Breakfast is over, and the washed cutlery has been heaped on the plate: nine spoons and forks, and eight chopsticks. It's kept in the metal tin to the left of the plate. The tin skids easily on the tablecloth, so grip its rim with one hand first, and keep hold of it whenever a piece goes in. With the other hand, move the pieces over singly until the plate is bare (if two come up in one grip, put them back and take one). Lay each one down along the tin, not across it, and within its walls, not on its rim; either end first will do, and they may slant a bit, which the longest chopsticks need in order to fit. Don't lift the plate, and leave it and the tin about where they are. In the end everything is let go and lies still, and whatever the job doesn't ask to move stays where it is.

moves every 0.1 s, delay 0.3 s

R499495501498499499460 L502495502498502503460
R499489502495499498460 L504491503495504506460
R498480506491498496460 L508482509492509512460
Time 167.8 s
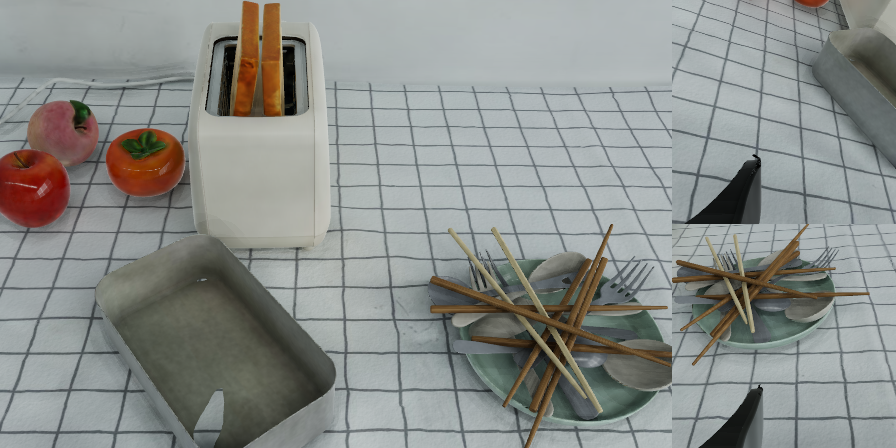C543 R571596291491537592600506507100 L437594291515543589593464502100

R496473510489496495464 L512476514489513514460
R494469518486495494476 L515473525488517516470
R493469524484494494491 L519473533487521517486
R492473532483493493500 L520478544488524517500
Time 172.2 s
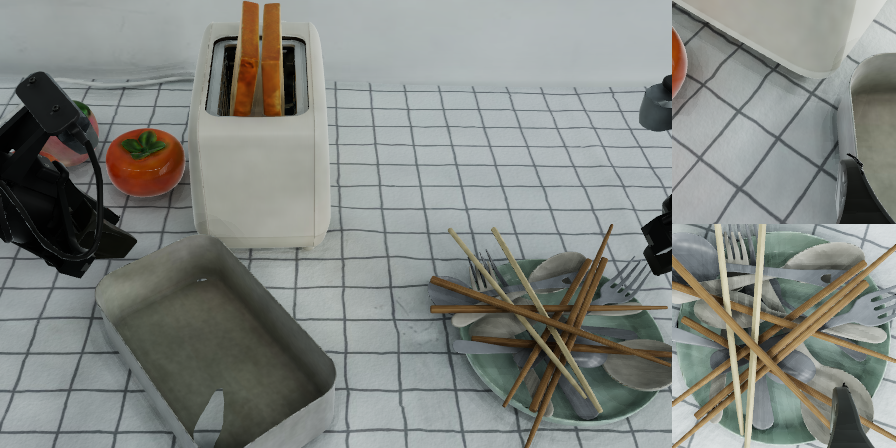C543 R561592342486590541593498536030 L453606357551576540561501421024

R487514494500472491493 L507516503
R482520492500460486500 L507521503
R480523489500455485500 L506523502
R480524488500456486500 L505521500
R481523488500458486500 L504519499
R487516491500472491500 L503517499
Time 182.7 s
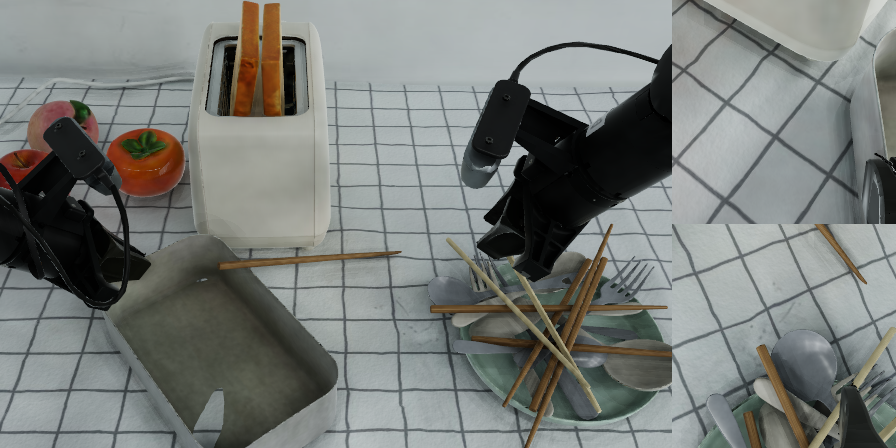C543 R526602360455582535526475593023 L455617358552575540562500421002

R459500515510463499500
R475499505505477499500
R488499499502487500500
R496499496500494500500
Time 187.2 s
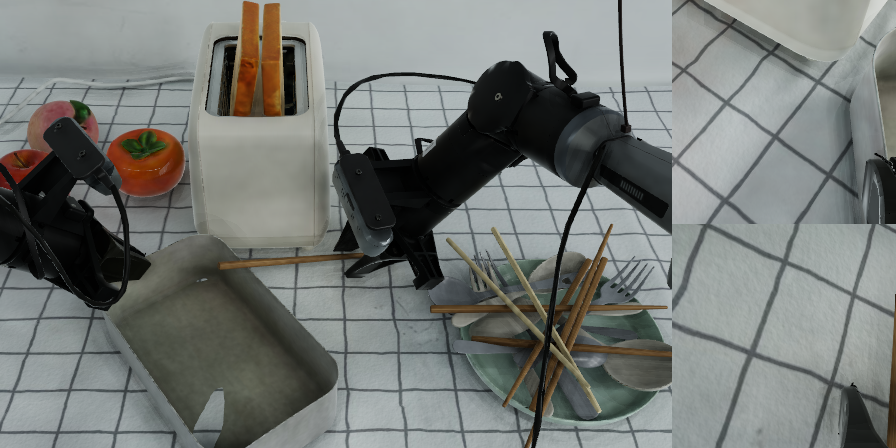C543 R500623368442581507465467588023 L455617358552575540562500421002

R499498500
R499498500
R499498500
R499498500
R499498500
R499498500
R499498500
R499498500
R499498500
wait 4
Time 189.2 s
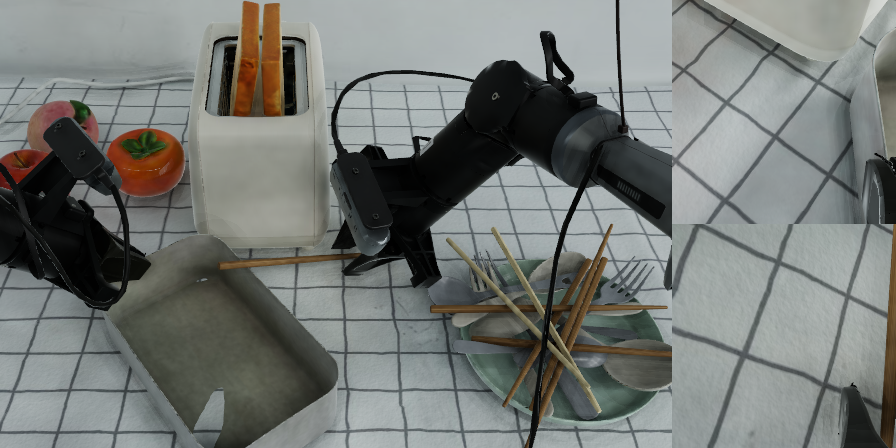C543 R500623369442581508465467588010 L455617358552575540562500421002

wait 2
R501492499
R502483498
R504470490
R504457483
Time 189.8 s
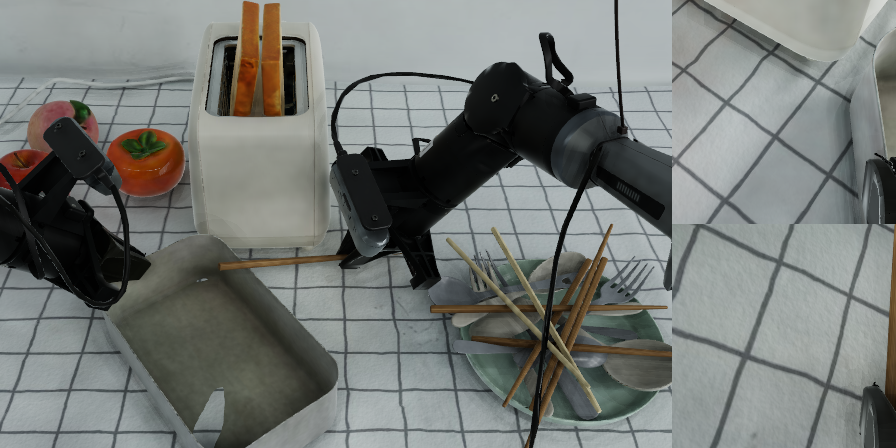C543 R500623369442581508466467588005 L455617358552575540562500421002

R504452476500501501496
R503453471499503501496
R502464471495518503496
R501473474492532505496
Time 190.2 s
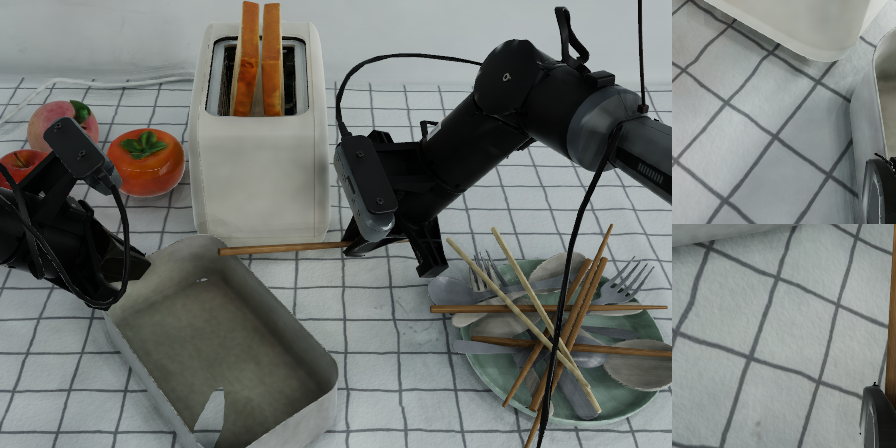C543 R501612366442581510468466588005 L455617358552575540562500421002

R500480478491542506496
R500482480491546507496
R501483480491547507496
R502484479491547507496
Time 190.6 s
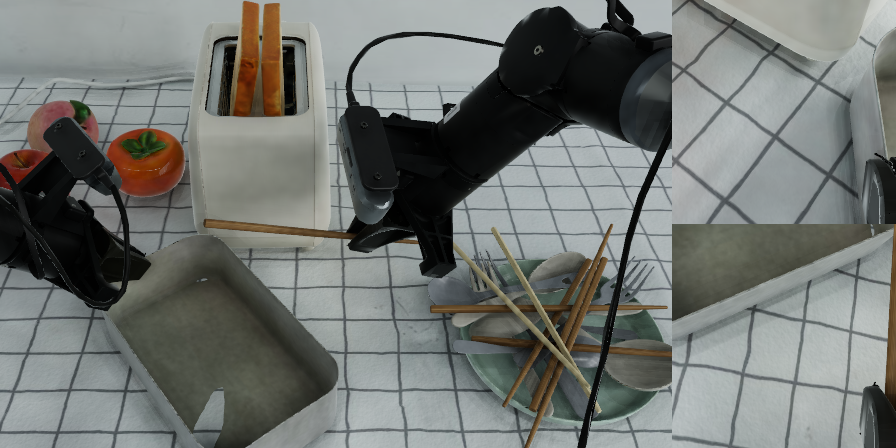C543 R501603355444581518493474596005 L455617358552575540562500421002

R502484479491547507496
R502484479491547507496
R503484478491548507496
R503484478491548507496
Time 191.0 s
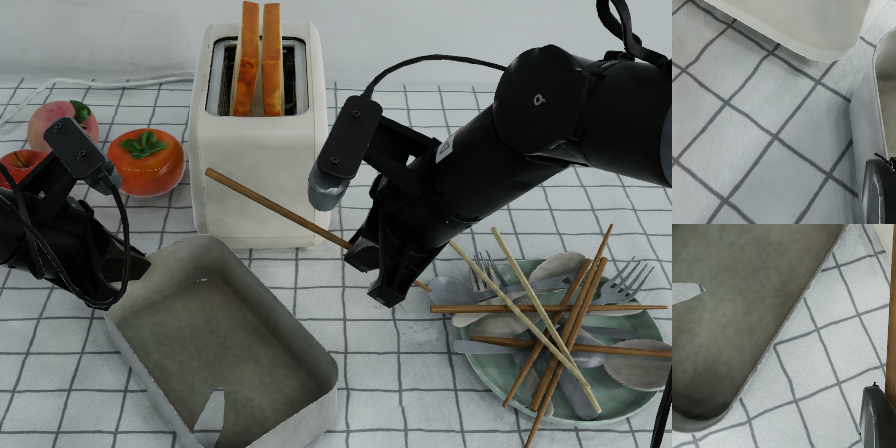C543 R501599346455582535544486589005 L455617358552575540562500421002

R504484478491546507496
R506486478491543506496
R506490486494529503496
R505492494498516502496
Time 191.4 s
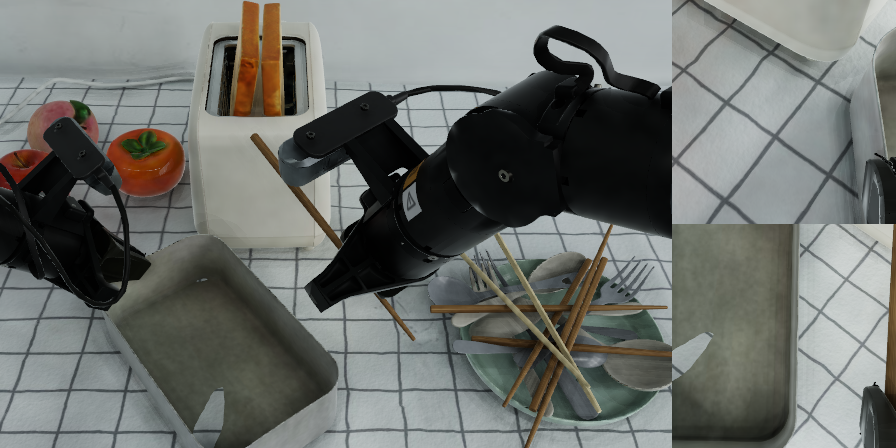C543 R501595338472584546583497555005 L455617358552575540562500421002

R503492500500505501496
R502493502
R503494503
R503494503
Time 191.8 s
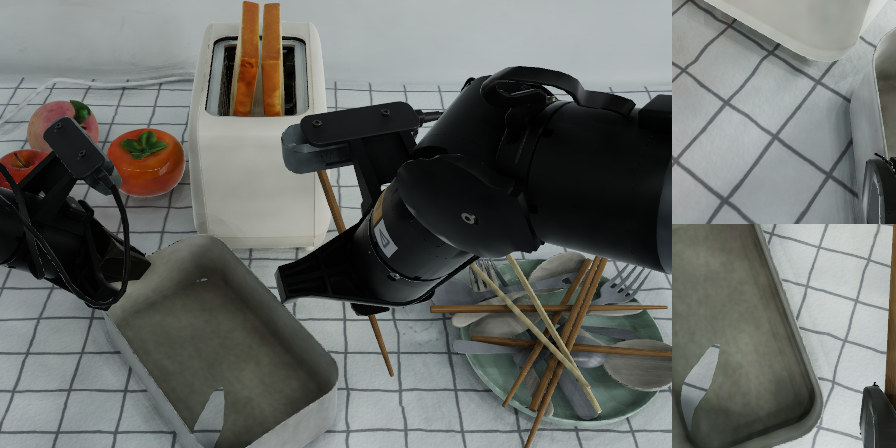C543 R501594334482586547594502533005 L455617358552575540562500421002

R502493502
R502494502
R502494502
R502494502
R502494502
R502494502
R502494502
R502493502
R501494502
R501496501
R501497501
R501498501
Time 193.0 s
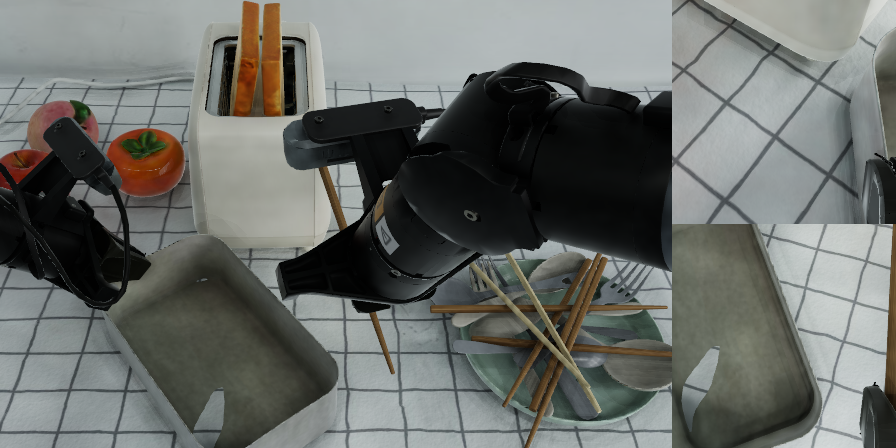C543 R501593334482586547594502533004 L455617358552575540562500421002

R501498501
R501498501
R501498501
R501498501
R501498501
R501498501
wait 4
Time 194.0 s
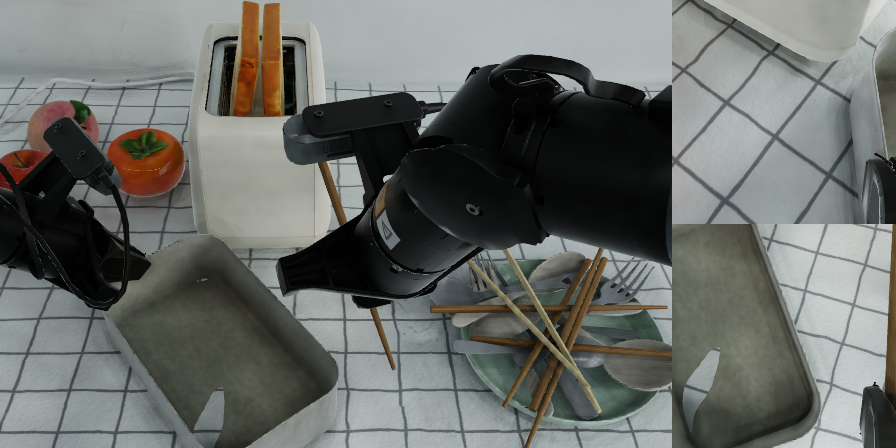C543 R502593334482586548594501534004 L455617358552575540562500421002

R487505498497501500496
R473509496493500500496
R452520492487500499496
R436532486482499499496
R437538483481499498496
R444539484482499498496
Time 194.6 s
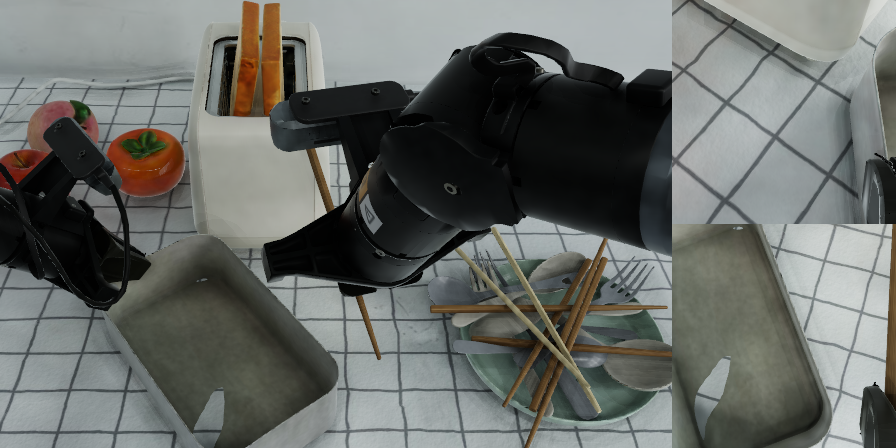C543 R495593335481588544595504532004 L455617358552575540562500421002

R464538488486499497496
R480537491489499497496
R492536494491499497496
R496536495493499497496
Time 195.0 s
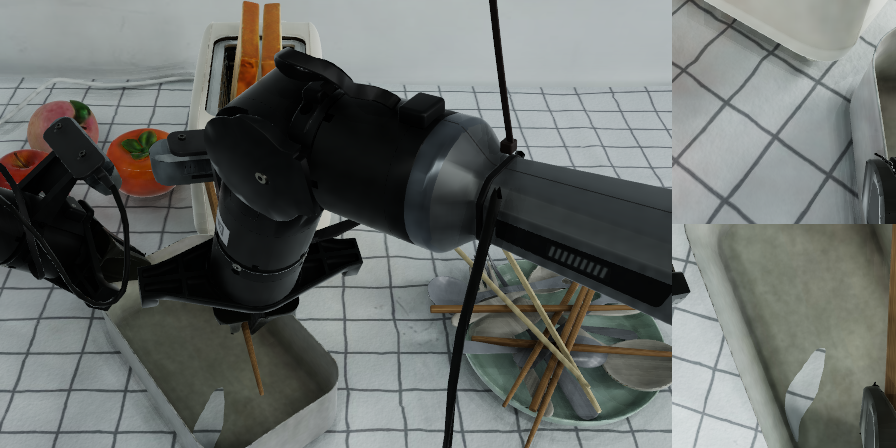C543 R476604332482595527594509532004 L455617358552575540562500421002

R498536497493499497496
R499536498493499497496
R500535499493499497496
R501534499494499497496
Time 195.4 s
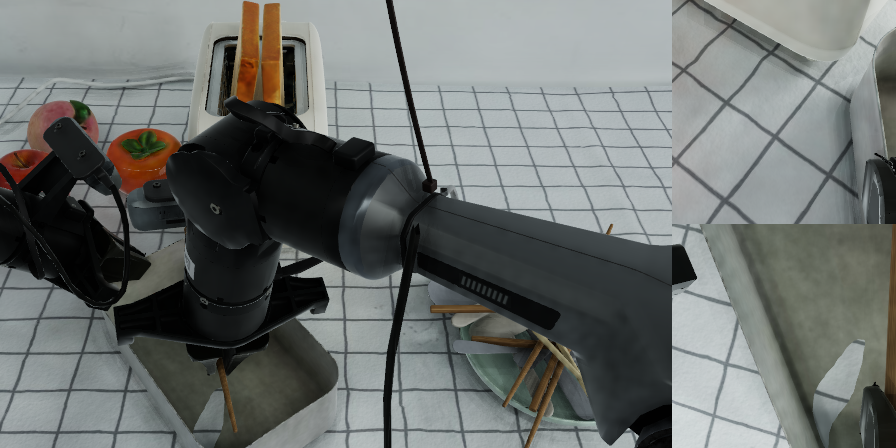C543 R474613330484597519594509532004 L455617358552575540562500421002

R501525498495499498496
R501516498497500499496
R500509499
R500506499
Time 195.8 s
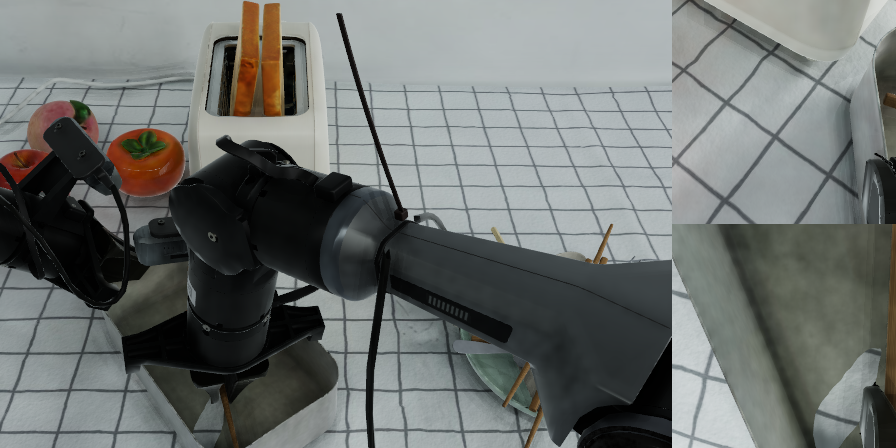C543 R474623330486598513594509532004 L455617358552575540562500421002

R500506499
R500506499
R500506499499500499514
R500506499499500499513
R500506499499500499509
